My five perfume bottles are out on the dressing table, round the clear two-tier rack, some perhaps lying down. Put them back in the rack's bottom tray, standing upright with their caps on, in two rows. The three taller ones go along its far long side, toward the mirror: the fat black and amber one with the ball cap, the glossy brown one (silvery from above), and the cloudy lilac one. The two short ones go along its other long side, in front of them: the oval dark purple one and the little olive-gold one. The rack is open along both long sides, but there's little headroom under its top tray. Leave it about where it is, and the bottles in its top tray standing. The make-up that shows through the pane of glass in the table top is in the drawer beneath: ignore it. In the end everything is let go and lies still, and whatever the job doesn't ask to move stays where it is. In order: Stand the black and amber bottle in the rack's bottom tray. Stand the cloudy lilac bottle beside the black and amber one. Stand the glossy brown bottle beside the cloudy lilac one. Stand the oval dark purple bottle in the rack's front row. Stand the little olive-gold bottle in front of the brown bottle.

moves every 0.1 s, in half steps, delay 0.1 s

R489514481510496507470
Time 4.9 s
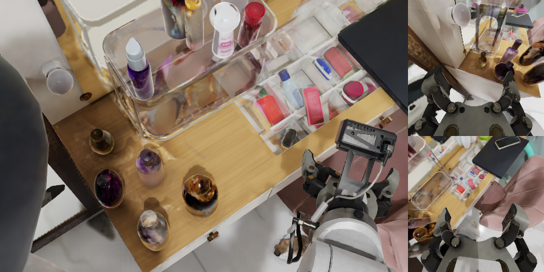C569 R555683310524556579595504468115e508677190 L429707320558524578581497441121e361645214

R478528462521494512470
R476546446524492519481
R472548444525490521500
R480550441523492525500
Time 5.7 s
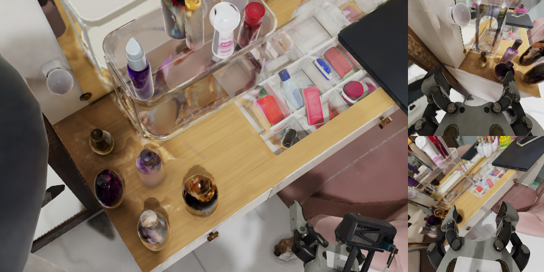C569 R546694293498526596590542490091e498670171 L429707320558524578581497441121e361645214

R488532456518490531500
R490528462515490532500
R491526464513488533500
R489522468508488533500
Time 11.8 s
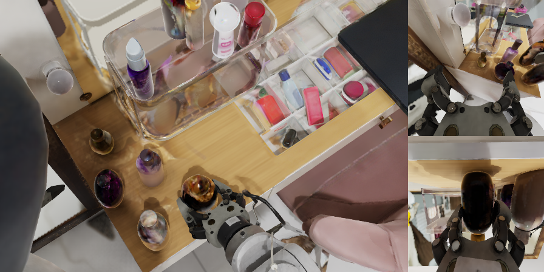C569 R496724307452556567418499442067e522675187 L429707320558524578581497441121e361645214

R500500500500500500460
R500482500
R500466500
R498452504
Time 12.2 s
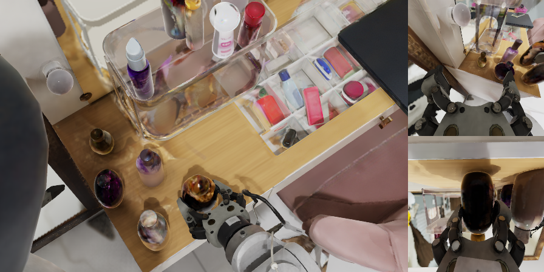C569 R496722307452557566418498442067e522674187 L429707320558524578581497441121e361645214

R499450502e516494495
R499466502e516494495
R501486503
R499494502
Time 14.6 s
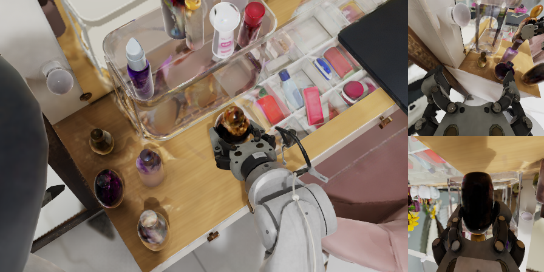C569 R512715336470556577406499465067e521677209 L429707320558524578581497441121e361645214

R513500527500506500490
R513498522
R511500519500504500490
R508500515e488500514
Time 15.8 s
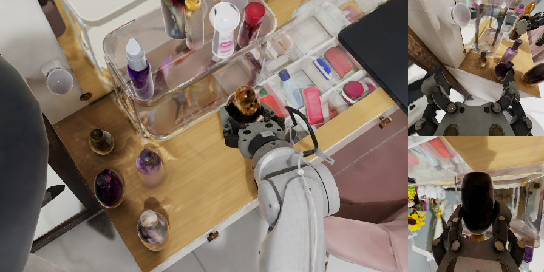C569 R517715344474556579405499470067e519676218 L429707320558524578581497441121e361645214

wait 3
R494500521
R487502545
R482496554502502501490
R485494548
R488498541
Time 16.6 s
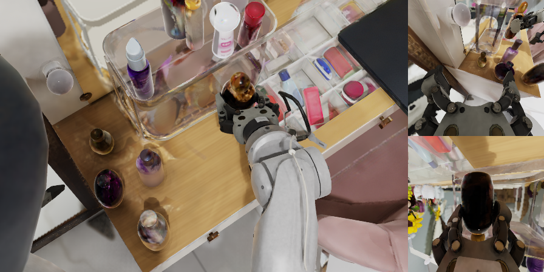C569 R514715353475556579405499470067e518675225 L429707320558524578581497441121e361645214

R493500537
R491502531
R488500530
R488500530
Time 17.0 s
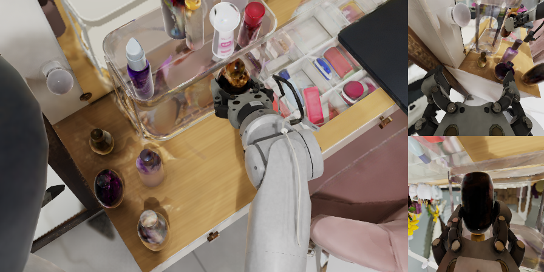C569 R512716360475556579404499470067e517673232 L429707320558524578581497441121e361645214

R489498530498500499490
R488498530
R486498529
R489504530
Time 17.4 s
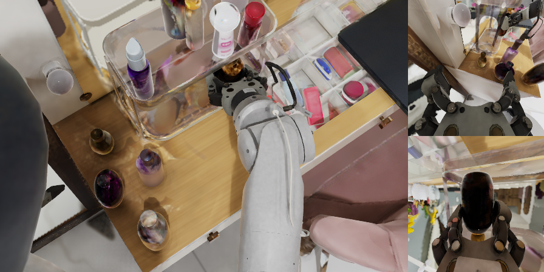C569 R509716366475557578405499470067e516670239 L429707320558524578581497441121e361645214

R494510530
R492514538
R488514543
R490508533
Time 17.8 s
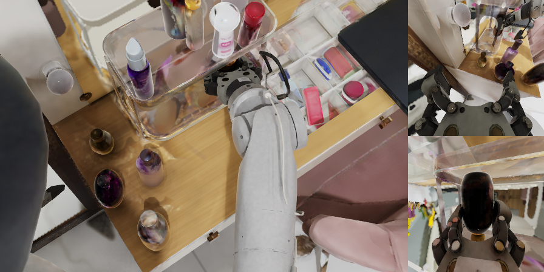C569 R507719374475557578405499470067e516665247 L429707320558524578581497441121e361645214

R491506527
R495508524
R493504523
R495502520
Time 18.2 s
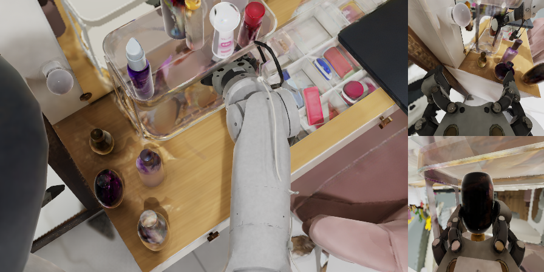C569 R506720378475557578405499470067e515661253 L429707320558524578581497441121e361645214

R496502516
R496504513502500501490
R496506512
R496508512
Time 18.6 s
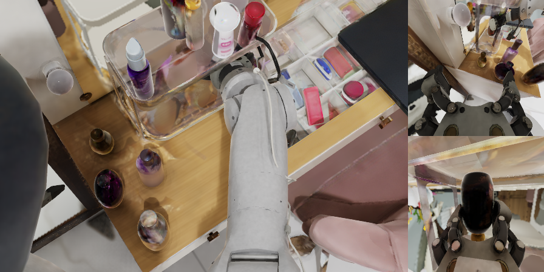C569 R505721380475556579405499470067e514656257 L429707320558524578581497441121e361645214

R498506513
R498500508
hold
hold
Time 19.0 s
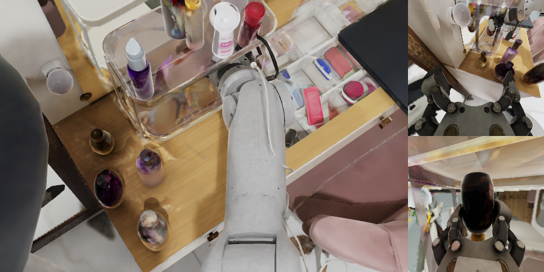C569 R505722382474556579405499470067e513652261 L429707320558524578581497441121e361645214

hold
R502500501500500500514
R500500500500500500511
R500500500500500500509
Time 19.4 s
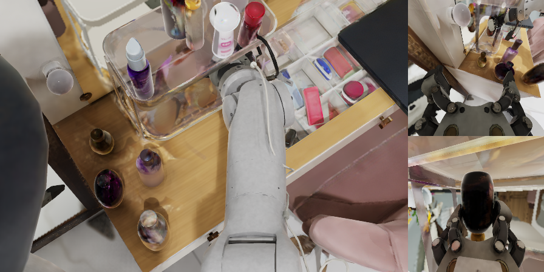C569 R505721382475555579405499470076e513652261 L429707320558524578581497441121e361645214

R501506498
R502508496
hold
R504494488
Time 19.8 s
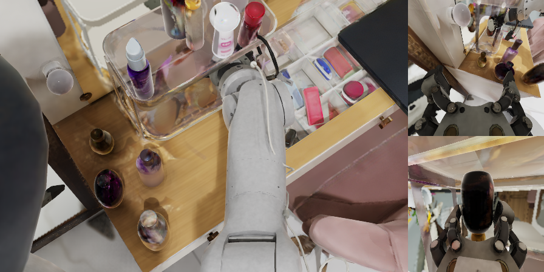C569 R505721382475556579405499470077e514655259 L429707320558524578581497441121e361645214

R506492479
R511490470
R512490466
R512486457
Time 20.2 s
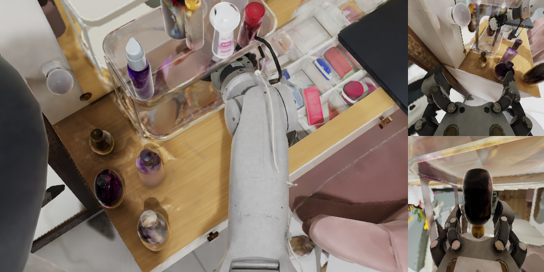C569 R507719377475556579404499470077e515662251 L429707320558524578581497441121e361645214

R513484451
R518482442
R520480436
R521480435
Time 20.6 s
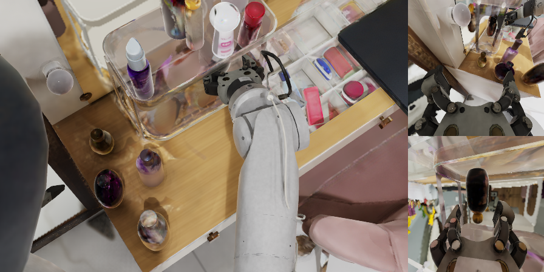C569 R510714366475556579404499470077e516670239 L429707320558524578581497441121e361645214

R521480435
R519482444
R515486452
R508490462500498500500
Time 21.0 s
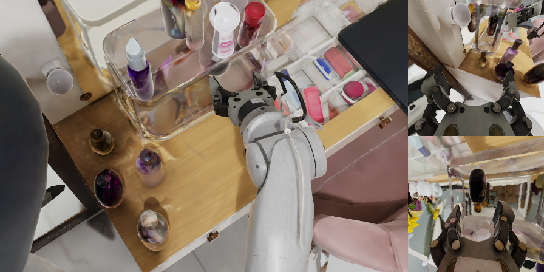C569 R513710355475556579404499471077e517674228 L429707320558524578581497441121e361645214

R504494469500494500500e495508475
R497496470500490500494e496506480
R493496470500490500494
R480496459500484500500
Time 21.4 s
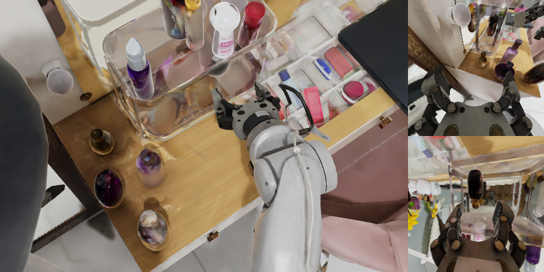C569 R512708348469556577407499463072e518676221 L429707320558524578581497441121e361645214

R470498447500478500500
R463502444498474499500
R460506442498470499500
R456506445500468500500
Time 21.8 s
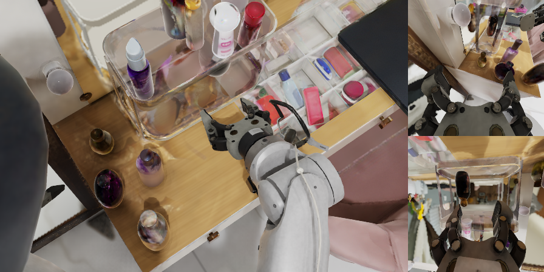C569 R504707337454556569416499446071e521677215 L429707320558524578581497441121e361645214

R457510443498470499500
R454514444498468499500
R452516447500466500500e557484484
R456520454500466500500e565478490
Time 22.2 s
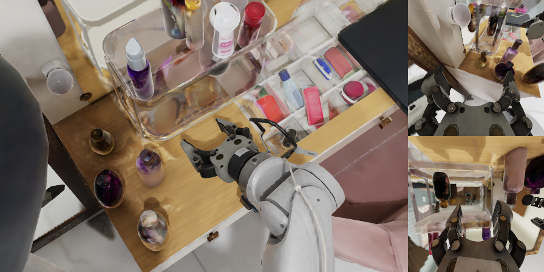C569 R493709326439555557431499427071e526675212 L429707320558524578581497441121e361645214

R470526456497470496500
R478518469498478499500
R479514479500484500500e535484506
R482514482500486500500e543480508
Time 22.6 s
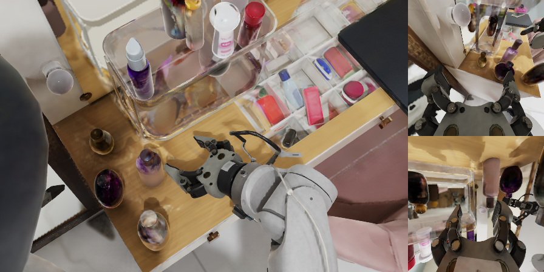C569 R487712320431555547443499418071e532673211 L429707320558524578581497441121e361645214

R490516484499488497500
R492512489498490499500
R492508489500492500500e529484510
R493506492500494500500e536478509
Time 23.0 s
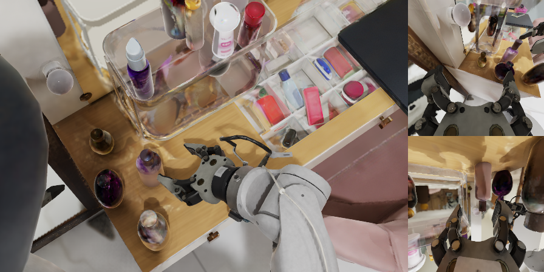C569 R484714317428555542449499414071e538670212 L429707320558524578581497441121e361645214

R498510490499494497500
R496508494500494500500
R495508493e524484510
R496506496498496499500e532478512
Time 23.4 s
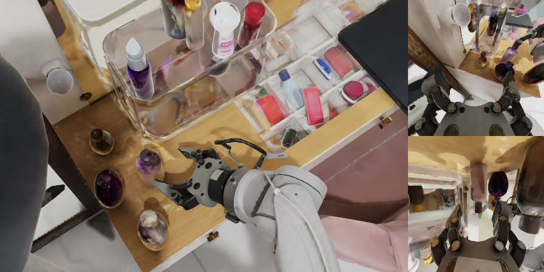C569 R482715315426555540452499412071e542668214 L429707320558524578581497441121e361645214

R505504498
R507500504
R505502503
R504502504
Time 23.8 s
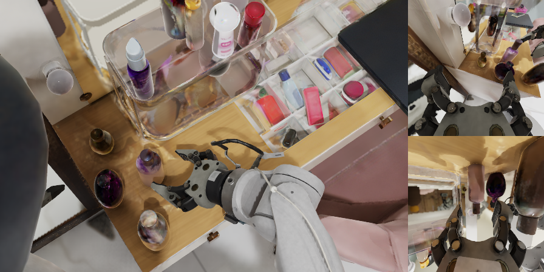C569 R482715314427556538454499411071e545666215 L429707320558524578581497441121e361645214

R504502504
hold
hold
hold
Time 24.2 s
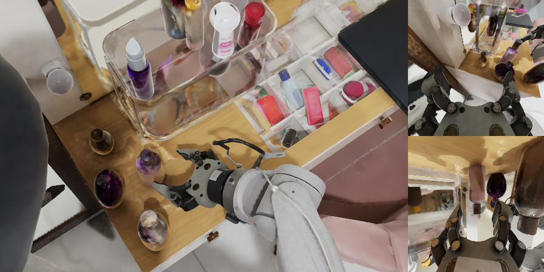C569 R483716315427556538453499412071e544666216 L429707320558524578581497441121e361645214

R481514511
R461528521
R451532522
R454530522e487500536
R465522516e498494530
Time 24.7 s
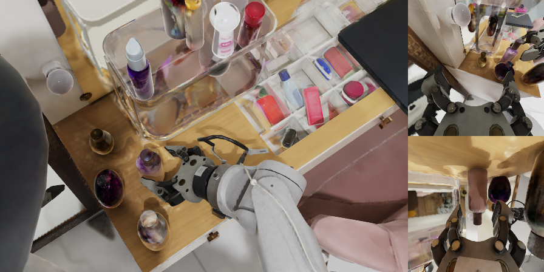C569 R475722320427556539452499412071e540668220 L429707320558524578581497441121e361645214

R478518509
R490508506500500500460
R497502501500500500460
R500500500500500500460
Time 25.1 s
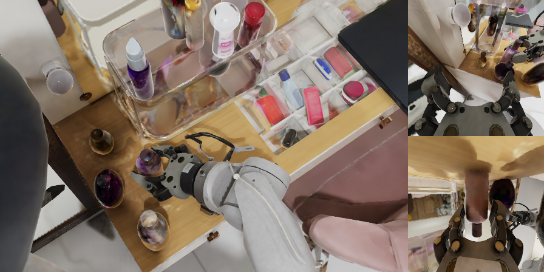C569 R472724321427556538453499412050e539667223 L429707320558524578581497441121e361645214

R500500500500500500460
R500500500500500500460
R500500500500500500460
R500484500
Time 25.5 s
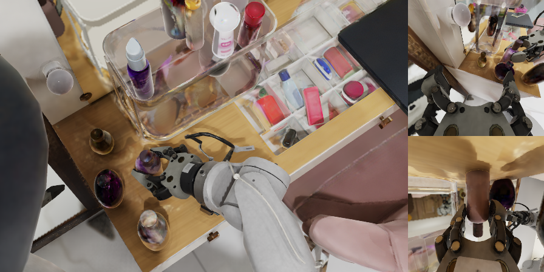C569 R472724321427556538453499412050e540667223 L429707320558524578581497441121e361645214

R500468500
R501452503
R501450503e527482500
R501468503e523484503
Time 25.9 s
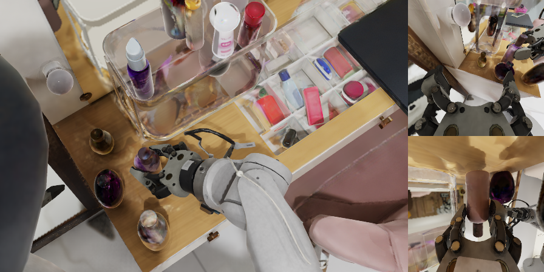C569 R472716321427556538452498412050e541666223 L429707320558524578581497441121e361645214

R502488501
hold
R499496502
hold
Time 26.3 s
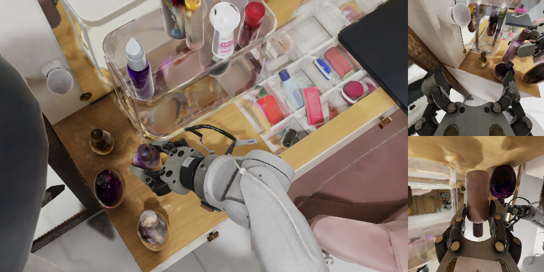C569 R472715321427556538453498412050e544665221 L429707320558524578581497441121e361645214

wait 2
R523496498502514501490
R547494495502526501490
R561500503500534500490
R562500520498538499490
R557498528500538500490
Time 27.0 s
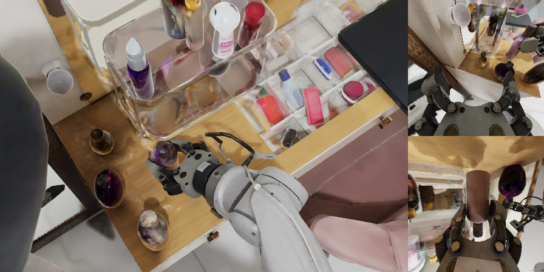C569 R485714325440556558430499428050e545665215 L429707320558524578581497441121e361645214

R556498532500538500490
R551500532498534499490
R543498530499530502490
R530496524501522503490
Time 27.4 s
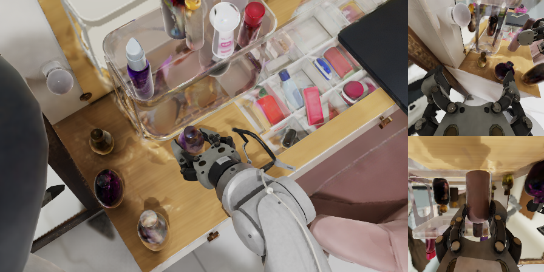C569 R494714331455556569416499446050e544666212 L429707320558524578581497441121e361645214

R524498519500516500490
R522498518500516500490
R519500516500514500490e482512500
R514502512500510500490
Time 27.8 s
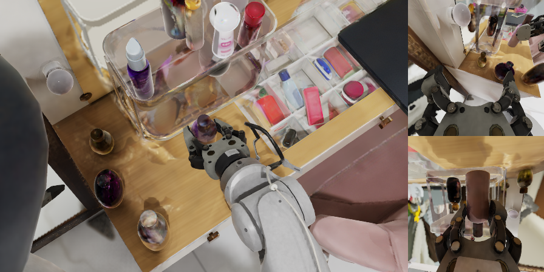C569 R499713335463556574410499456050e542668212 L429707320558524578581497441121e361645214

R511502510499508502490
R512502508498506499490
R513502509498506499490
R513500511500506500490
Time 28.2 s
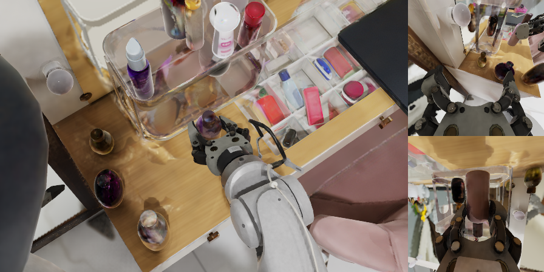C569 R501713337466556575409499459050e541668212 L429707320558524578581497441121e361645214

R514500512500506500490
R510500507
R505500503
hold
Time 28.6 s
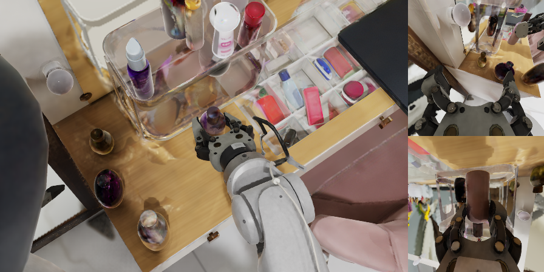C569 R502713338468556576408499462050e540669214 L429707320558524578581497441121e361645214

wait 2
R493502523
R484500546
R474496561
R472498564
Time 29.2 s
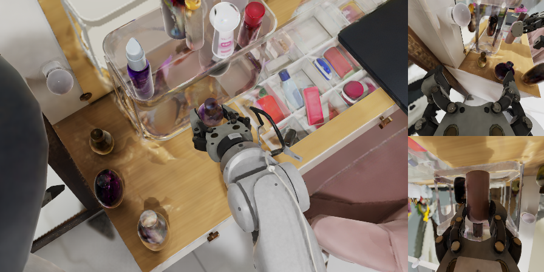C569 R500713345468556576407499463050e537669220 L429707320558524578581497441121e361645214

R472502562
R471502559
R472506557
R472510556
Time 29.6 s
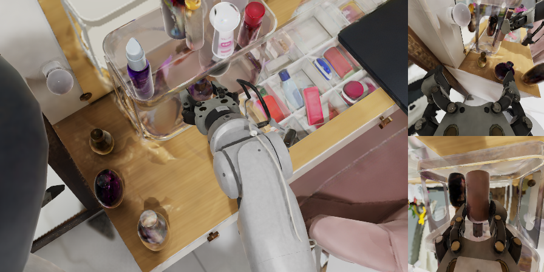C569 R495715359469556576407499463050e530668233 L429707320558524578581497441121e361645214

R474516552e459492551
R476518544e460492545
R480514537
R483510530
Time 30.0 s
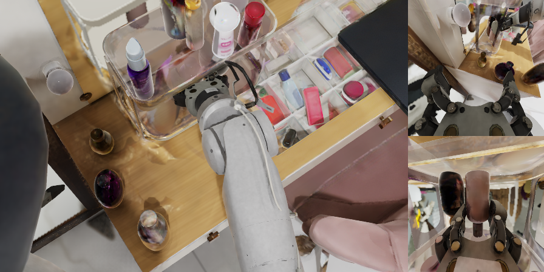C569 R492718366469556576407499463050e525666241 L429707320558524578581497441121e361645214

R484508523
R485508517
R488508514
R490506511
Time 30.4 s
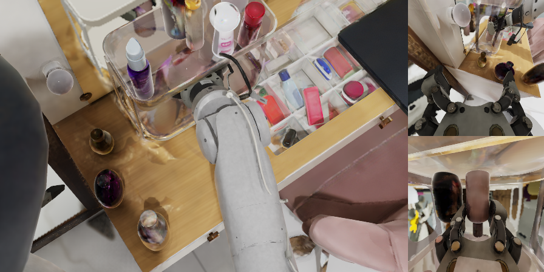C569 R490720371469556576407499463050e521664246 L429707320558524578581497441121e361645214

R490504511
R492506512
R492506512
R494506508
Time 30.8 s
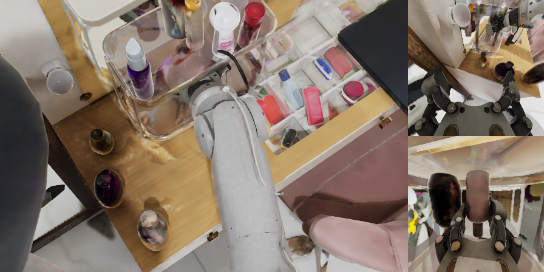C569 R490722373469556576407499463050e520663249 L429707320558524578581497441121e361645214

R494502504
R496500500
R496500498
R496500498
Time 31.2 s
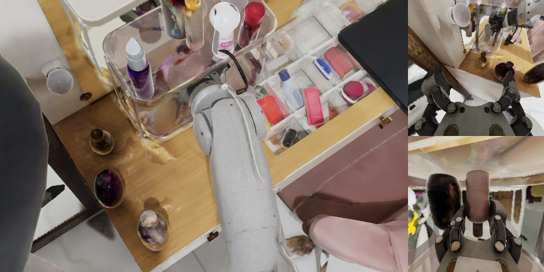C569 R489722373469556576407499463050e519662250 L429707320558524578581497441121e361645214

hold
hold
hold
hold
R500500500500500500514
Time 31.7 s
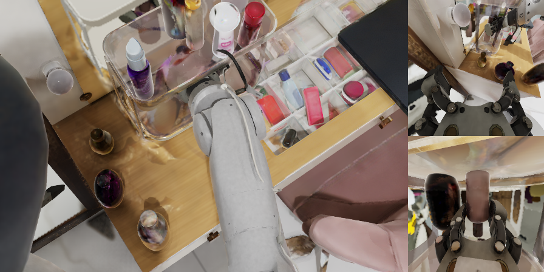C569 R489722373468556576407499462050e519662250 L429707320558524578581497441121e361645214

R500500500500500500509
R500500500500500500507
hold
hold
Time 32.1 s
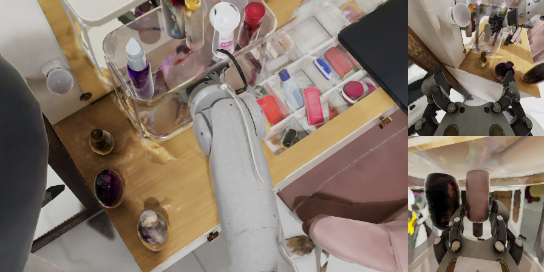C569 R489722373468556576407499462058e519662249 L429707320558524578581497441121e361645214

hold
R503496490
R506492479
R512494472
R515496470
R520490465
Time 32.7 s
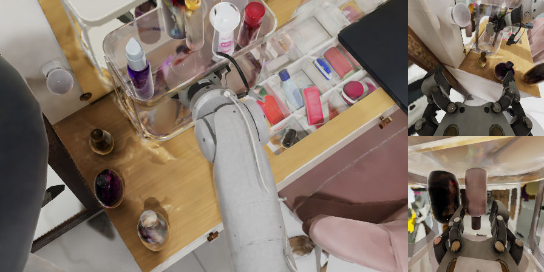C569 R490719368467556576408499461058e524666243 L429707320558524578581497441121e361645214

R525488459
R529484450
R529482441
R531480437
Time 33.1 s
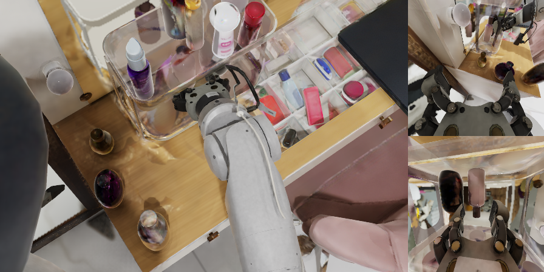C569 R494715359467556576408499461058e529668234 L429707320558524578581497441121e361645214

R531480437
R528482443e518514437
R526484448e511512443
R517488457
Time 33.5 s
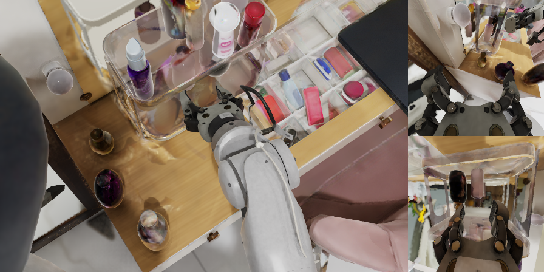C569 R499710348468556577408499462058e534670222 L429707320558524578581497441121e361645214

R512492466
R509496469500500500520
R510498467500498500520
R508500453499496502512
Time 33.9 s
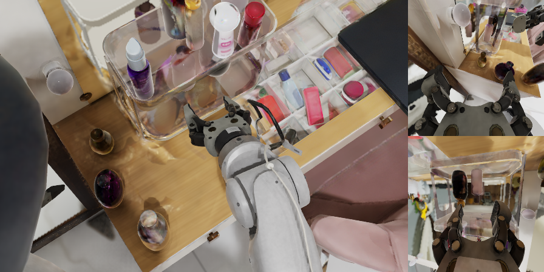C569 R501708341467556576408500461076e536671215 L429707320558524578581497441121e361645214

R506500443499494502500
R503504432498492499500
R502506428498490499500
R499510426499490502500
